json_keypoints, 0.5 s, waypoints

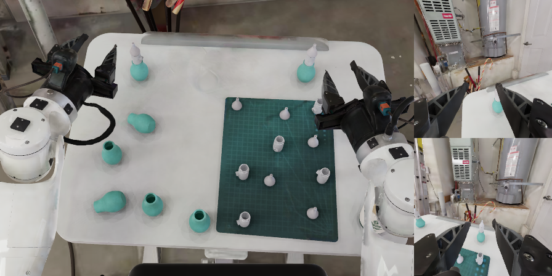R 516 -195 175, 96 23 -15, 23 -97 2, 43. L 577 232 155, 94 -26 -23, -29 -95 -12, 59. Camera 0 0 855, 49 4 -87, 3 -100 -2
{"right": {"points": [400.5, -222.6, 192.9, 508.6, -164.7, 174.4, 523.3, -226.0, 175.6]}, "left": {"points": [464.4, 263.3, 181.9, 565.5, 194.7, 149.9, 588.5, 269.3, 159.5]}}

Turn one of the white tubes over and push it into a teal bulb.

{"right": {"points": [280.0, -180.3, 149.7, 341.5, -86.1, 97.7, 382.3, -133.2, 97.8]}, "left": {"points": [398.9, 298.7, 167.8, 445.9, 202.4, 101.0, 500.8, 258.3, 105.3]}}
